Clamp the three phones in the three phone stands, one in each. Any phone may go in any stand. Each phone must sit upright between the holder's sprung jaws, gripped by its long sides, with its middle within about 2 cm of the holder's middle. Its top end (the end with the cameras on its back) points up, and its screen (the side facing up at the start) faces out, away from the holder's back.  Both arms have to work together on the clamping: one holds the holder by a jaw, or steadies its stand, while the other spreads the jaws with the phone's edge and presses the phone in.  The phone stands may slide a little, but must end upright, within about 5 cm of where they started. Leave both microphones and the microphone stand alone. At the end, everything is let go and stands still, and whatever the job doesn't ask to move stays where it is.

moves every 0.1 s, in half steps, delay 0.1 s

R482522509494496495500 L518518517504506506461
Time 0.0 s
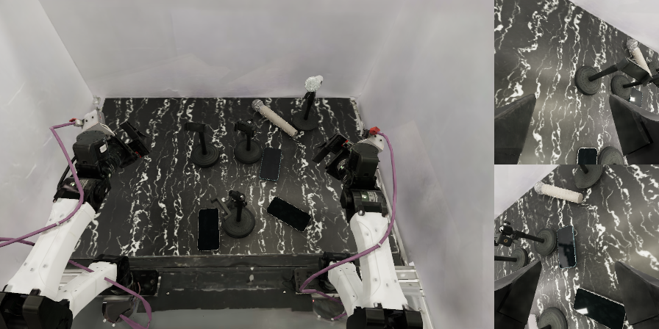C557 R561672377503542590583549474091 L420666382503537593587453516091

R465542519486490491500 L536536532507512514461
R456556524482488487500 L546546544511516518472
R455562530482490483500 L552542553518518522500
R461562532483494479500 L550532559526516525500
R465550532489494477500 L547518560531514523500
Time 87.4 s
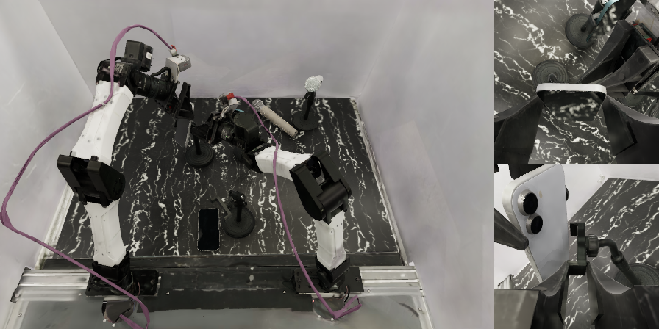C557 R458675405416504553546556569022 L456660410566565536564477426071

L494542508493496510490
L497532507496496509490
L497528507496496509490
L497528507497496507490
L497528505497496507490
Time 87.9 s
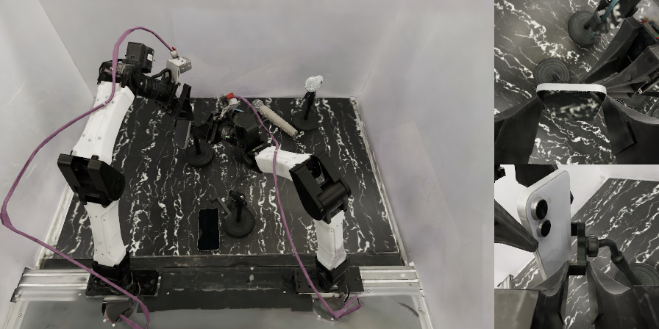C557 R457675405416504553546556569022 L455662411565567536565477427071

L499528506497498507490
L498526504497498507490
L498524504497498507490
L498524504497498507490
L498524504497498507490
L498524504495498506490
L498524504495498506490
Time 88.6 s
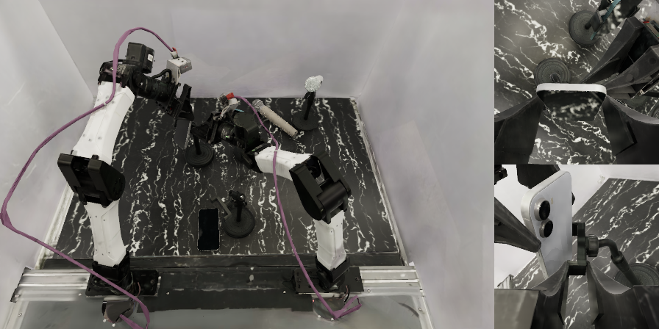C557 R457675405416504553546556569022 L455663411565567537565477427071

L498522504495498506490
L498522504495498506490
L499522502495498506490
L501522503496498505490
L501522503496498505490
L499522502501498503490
L497522501506498501490
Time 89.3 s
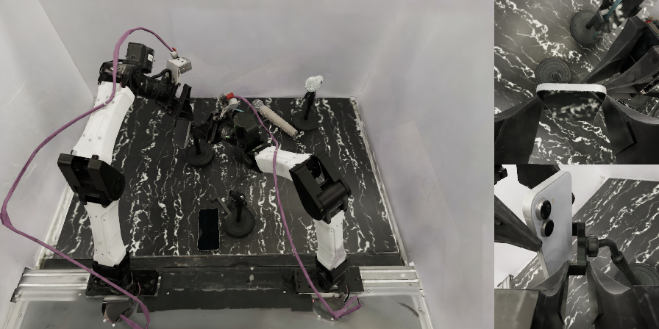C557 R457675405416504553546556569021 L455663411564567537565478428071

L498518499506498501490
L499498502509498500490
L500484509512498499490
L499490506507498499490
hold
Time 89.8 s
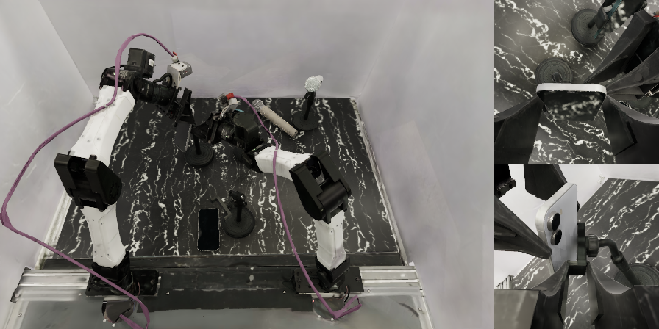C557 R457675405416504554546556569021 L455666411564566538565479427071

hold
hold
hold
hold
hold
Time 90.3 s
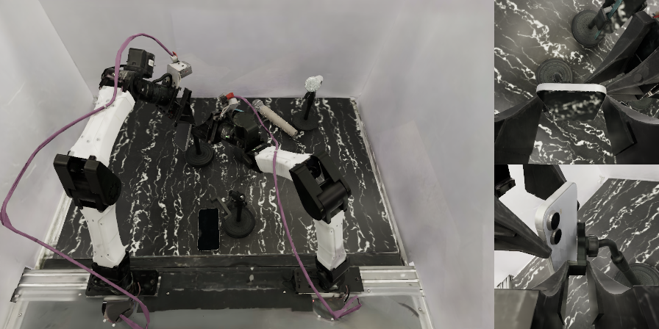C557 R457675405416504554546556569021 L455666411564566538565479427071

hold
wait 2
R491484487503494504490 L498500510504504500490
R480466473507486508490 L498500519507508499490
R483468474507486508490 L481500531512504503490
R485472475506486505490 L469502543516500508490
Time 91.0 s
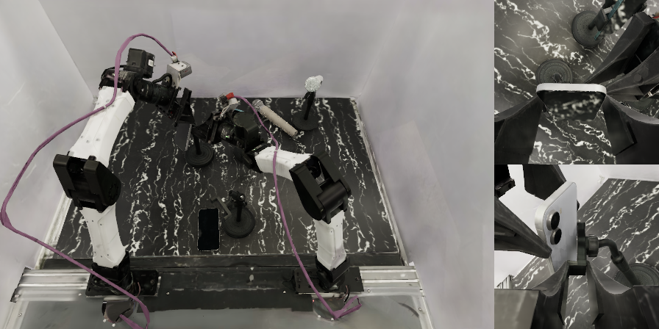C557 R457675405416504554546556569021 L455666411564566539565479427071

R488476474505486504490 L442504563524494515490
R490478473503486504490 L415508582530486525490
R496488476501486503490 L382508601537478535490
R501496478498488499490 L349506619543470545490
R505502480496488498490 L320504634547464551490
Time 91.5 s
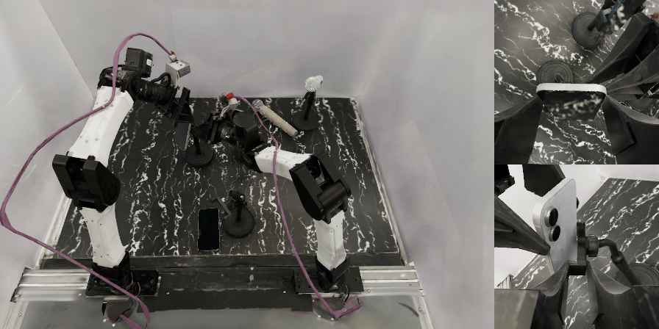C557 R457675405416504553546556569021 L455665411565565539565479427071

R509510485495490497490 L289502649553458558490
R509510485495490497490 L298502644551458557490
R508510482495490497490 L316500633551460557490
R509510485495490497490 L339498621549460556490
R511508485495492497490 L348496617548460553490
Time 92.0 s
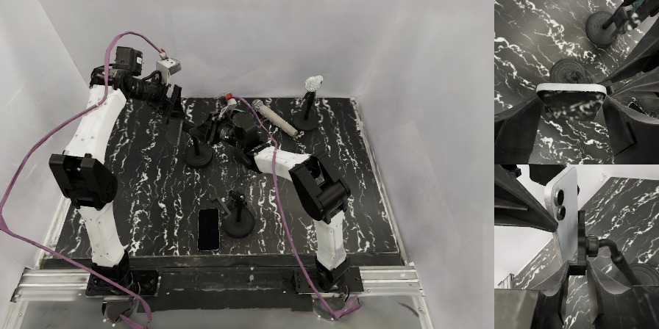C557 R457675404415504553546556569021 L447666415563565543568482429071

R511510485495492497490 L349494615549456556490
R511508485495492497490 L350492613549450556490
R511510485495490497490 L350490609550442559490
R511510485495492497490 L350486604549434560490
R511510485495492497490 L351484600547426564490
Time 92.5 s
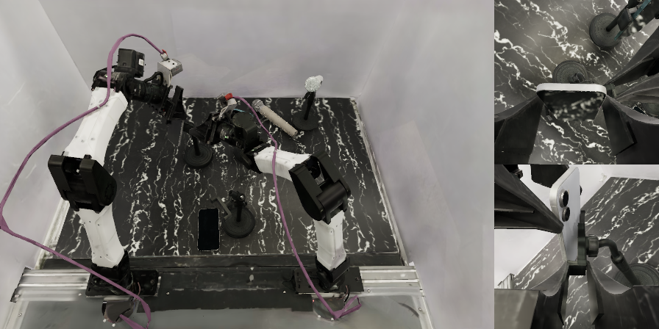C557 R457675404415504553546556569021 L448666416560565547570486430071

R511510485495492497490 L351482596545420563490
R509506485495490497490 L353480592543416564490
R508504482496490498490 L355480589544414562490
R501492474497486501490 L366482588540420556490
R496482467501482503490 L377482588539428549490
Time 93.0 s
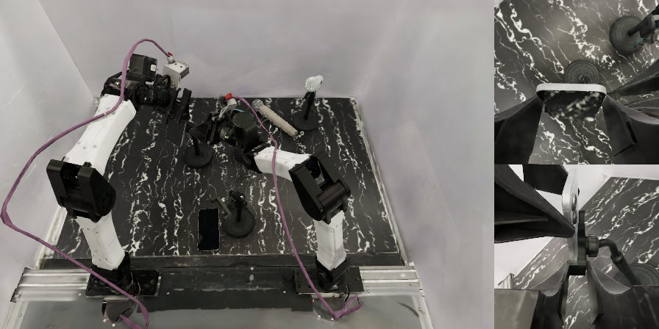C557 R457675404415504552546555570021 L449667416541569560583499444071

R493478468503482504490 L402484578532442539490
R491474467504482506490 L427488567529456531490
R490470469506484507490 L456490557525468523490
R489468471506484507490 L479494545520476514490
R493476481504490506490 L481496542515482509490
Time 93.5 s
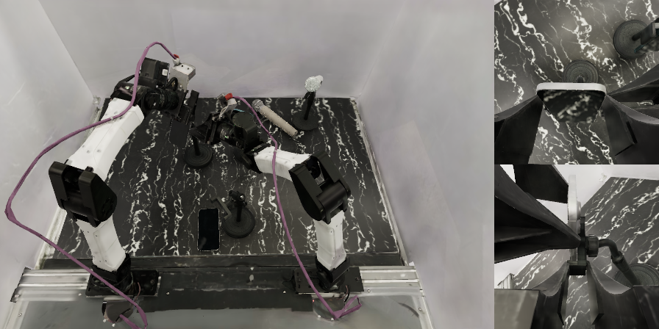C557 R457675404415504553546555570021 L453667414534569564587502451072

R498484490503494504490 L485500533511488505490
R503494499501498503490 L498502519504494500490
R507502508500504500490 L511504505500500496490
R507502508 L508504506
R507500508 L508504506
R506500505 L505504509
R506500505 L506504507
R506500505 L505504509
R506500505 L505504509
R506500505 L503504508
R505500504 L503504508
L505504509
L506506507
L506504507
L505504509
L505504509
R500500500500500500514 L502502501500500500490
R498498499500500500512 L500498496501502503490
R516498490500500500511 L500498496
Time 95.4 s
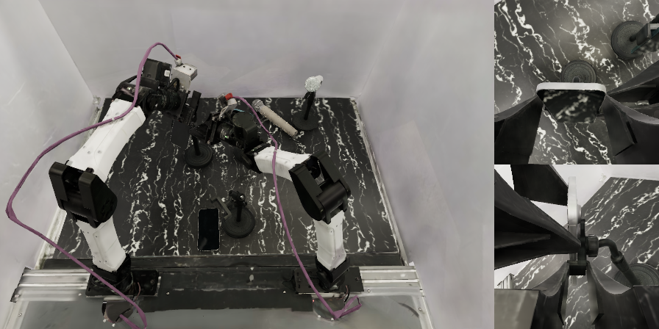C557 R457675404415504553546555570032 L453667414534569564587502452071

R533498478 L497498496
R545498470500500500507 L496498498499500502520
R555500464498500499507 L496498498499500502520
R547492471500500500518 L496498498499500502519
R536494475500498500513
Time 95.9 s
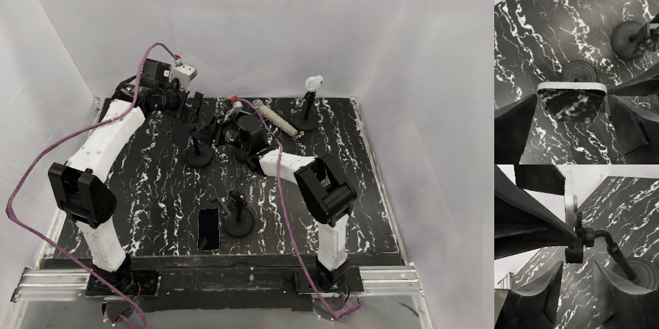C557 R462675402416504554547555569040 L453666414534568564587502452089

R524502478500496500509 L491492487
R519512478 L486482474
R518514480 L476460456
R518512480 L469444439
R536520461502492490500 L475456451
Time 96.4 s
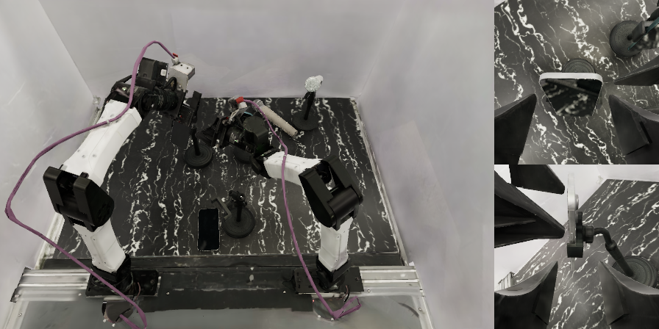C557 R464674401416503555547555569051 L452663410534568565587502452090

R555530444508486482500 L482476467
R566540434511482476500 L490502484494502504500
R569542428516478475500 L494522493491502505500
R566550425519474474500 L495524496491502505500
R564562420518472471500 L495522497491502505500
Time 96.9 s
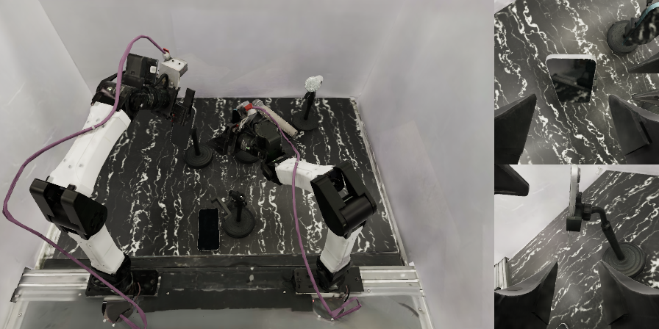C557 R474677394414506551547548574051 L450655406535566567588503452090

R564566420517472473500 L495522497491502505500
R567562419517474473500 L495522497491502505500
R569564418516474475500 L496522498492502503500
R569564418515476476500 L496520498492502503500
R569566418515476478500 L496520498494502504500
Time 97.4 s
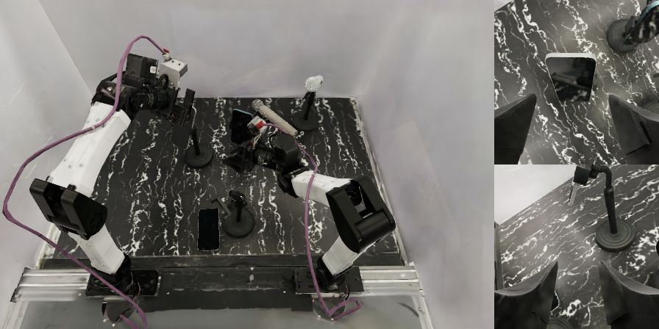C557 R486684383410512542543532584051 L450656405534566566588502452090

R568570415515476478500 L497520501494502504500
R566570412514476480500 L497518501494502504500
R561570407513474482500 L497518501494502504500
R556570405512474484500 L497518501494502504500
R544570397512470484500 L497518501494502504500
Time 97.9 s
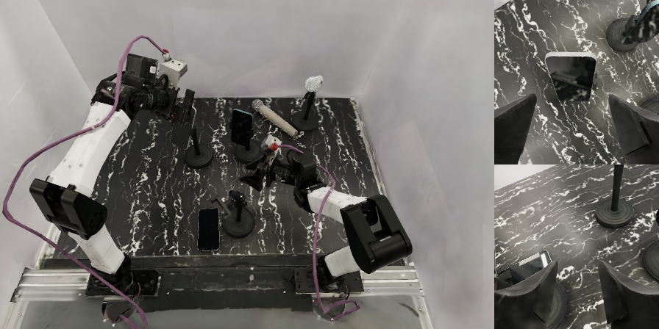C557 R498691371408515536538516591051 L450656405534567566588502452090

R531568391511468485500 L497518501494502504500
R521564395510466487500 L499516502496502503500
R516556415504472491500 L500514504
R506550426502472492500 L499514502496502503500
R500546429498474495500 L498514499
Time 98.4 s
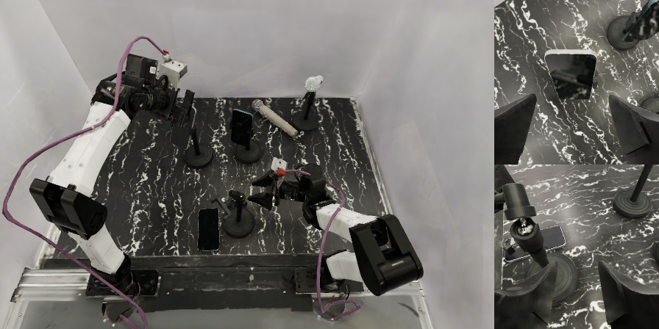C557 R503696358405516525526503597051 L449656405534568565588502452090

R497544430496474494500 L497514496494502504500
R496542432495476496500 L497514496494502504500
R495538436495478496500 L497512496494502504500
R494538438494478495500 L499510497
R495534440495480496500 L498508499
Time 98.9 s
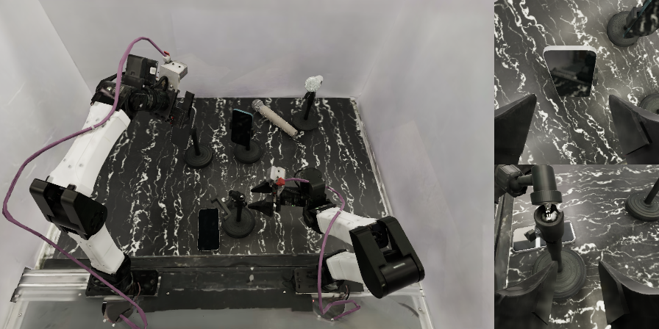C557 R502699353403517518518498598051 L449657404534569564587502451090

R498532448493484497500 L500508500
R501534454491486496500 L499508502
R503534460489488495500 L499508502
R503532461489488495500 L501508507
R503532461488490497500 L503508512501500498500
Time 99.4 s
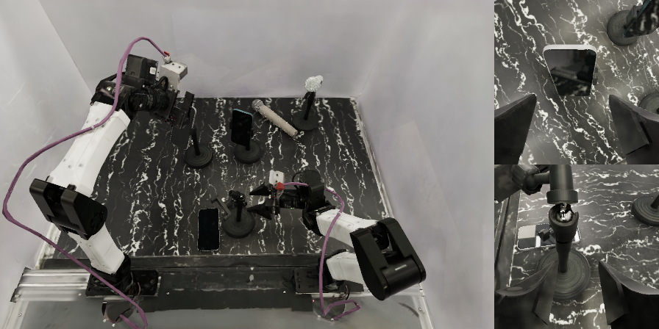C557 R502699351402516514514495599051 L449657403534569564587502451090

R503532461486490496500 L505506513
R503532461486490496500 L505508513
R503532461486490496500 L505508513
R503532461486490496500 L505508513
R503532461486490496500 L505508513
R503532461486490496500 L505508513
R503528466488492497500 L505508513
R502520477490494498500 L503508512
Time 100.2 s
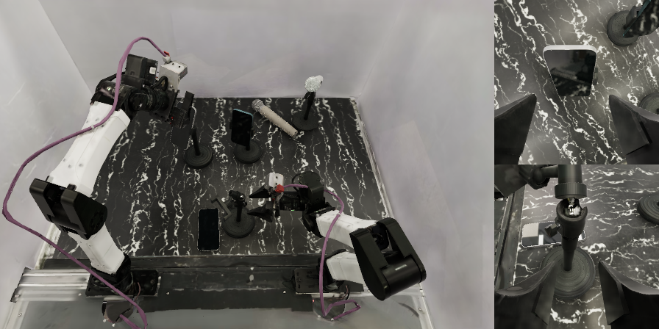C557 R502701348402517512512498599051 L449657404534569564587502451090

R501510487495496497500 L503506508
R501506494 L502502505
R502504496
hold
hold
